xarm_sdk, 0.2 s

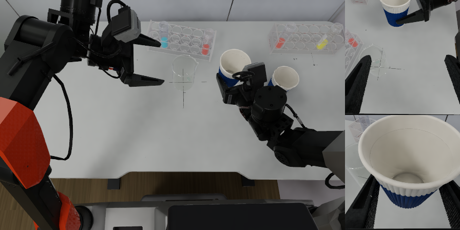R 371 -105 158, 92 29 -25, 30 -95 0, 63. L 336 86 266, 8 -90 -43, -100 -9 0, 87. Camera 50 53 698, 36 0 -93, 0 -100 0
right.set_servo_cartesian([371.4, -104.7, 157.5, -179.4, -75.5, 17.0])
right.set_gripper_position(526)
left.set_servo_cartesian([336.2, 86.4, 266.3, -179.6, -64.7, -85.2])
left.set_gripper_position(734)

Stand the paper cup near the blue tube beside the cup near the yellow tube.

right.set_servo_cartesian([379.3, -133.7, 138.8, -179.7, -75.4, 7.8])
right.set_gripper_position(508)
left.set_servo_cartesian([336.3, 86.6, 266.3, -179.9, -64.7, -84.9])
left.set_gripper_position(743)
